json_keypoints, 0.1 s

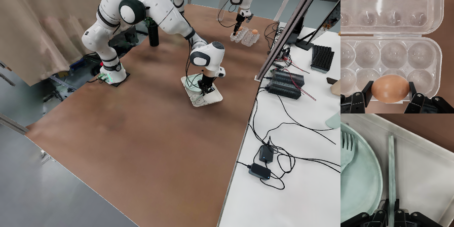R 670 -374 22, -3 -5 -100, 95 -32 -1, 11. L 651 506 60, 0 0 -100, -7 -100 0, 60. Camera 821 -1098 778, -29 50 -82, 87 49 -2
{"right": {"points": [673.4, -367.8, 141.4, 655.6, -368.9, 21.7, 685.0, -378.8, 21.5]}, "left": {"points": [651.3, 505.6, 179.7, 648.5, 465.7, 59.7, 653.8, 545.5, 59.7]}}

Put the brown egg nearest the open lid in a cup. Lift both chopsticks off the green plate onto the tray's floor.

{"right": {"points": [676.3, -367.3, 136.6, 651.5, -366.0, 17.0, 695.2, -380.7, 16.7]}, "left": {"points": [656.9, 503.4, 171.7, 655.7, 483.2, 51.7, 658.4, 523.4, 51.6]}}
